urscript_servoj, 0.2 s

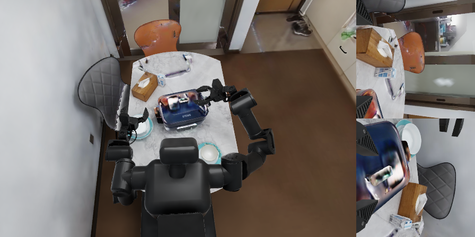R joints -39 -50 17 -113 -30 52 62, 530 -140 285, 30 77 -56, 95 -31 9, 74. L joints 6 9 14 -157 13 69 -11, 480 227 273, 96 -16 -23, -17 -98 -2, 108. Camera -187 13 1293, 49 -3 -87, -4 -100 1
servoj([-0.6832, -0.8707, 0.2953, -1.9727, -0.5201, 0.9120, 1.0784]) # right
rq_move(79) # right
servoj([0.1066, 0.1555, 0.2422, -2.7462, 0.2270, 1.2012, -0.1924]) # left
rq_move(0) # left

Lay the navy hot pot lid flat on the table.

servoj([-0.9444, -0.8093, 0.5333, -1.7197, -0.3979, 0.7650, 1.3378]) # right
rq_move(98) # right
